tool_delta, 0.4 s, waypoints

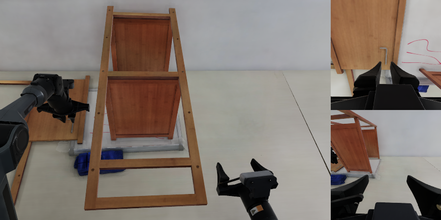R 258 675 319, -16 27 95, 99 4 16, 100. L -279 789 532, 0 100 6, 100 -1 7, 23. Camera 860, 6 80 60, 100 -8 0

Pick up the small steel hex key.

L501501515501493500499
